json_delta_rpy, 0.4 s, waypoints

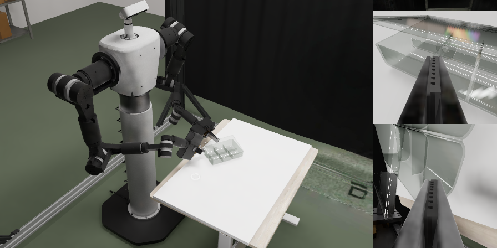R 394 61 48, 27 74 -61, -20 -58 -79, 0. L 417 173 54, 94 -9 -32, -9 -100 0, 0. Camera 1209 -1303 1300, -46 68 -56, 83 56 0

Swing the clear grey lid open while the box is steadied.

{"right": {"position": {"x": -1.0, "y": -0.7, "z": 12.1}, "rotation": {"roll": 1.7, "pitch": -0.7, "yaw": -0.1}}, "left": {"position": {"x": 5.1, "y": -2.0, "z": 20.8}, "rotation": {"roll": 0.0, "pitch": -3.9, "yaw": 0.1}}}
